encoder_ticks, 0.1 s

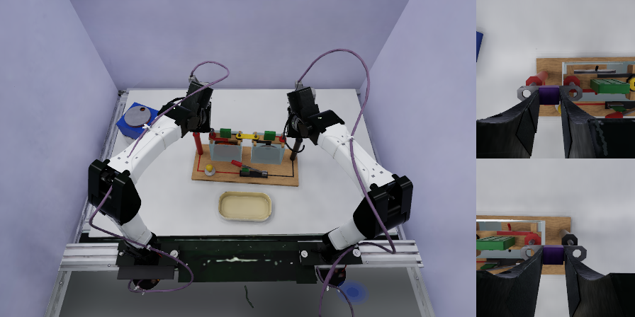R joints 22 88 80 -43 19 20, 373 -194 210, 68 -6 -73, -7 -100 2, 24. L joints -29 98 89 -42 -17 -18, 397 130 206, 68 -4 -73, -7 -100 -1, 24. Camera -167 9 942, 50 -1 -86, 0 -100 0
2303,3048,2957,1564,2267,2272,24,1723,3159,3063,1572,1853,1841,24

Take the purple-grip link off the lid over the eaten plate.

2303,3044,2960,1582,2265,2273,13,1722,3152,3076,1576,1852,1841,13
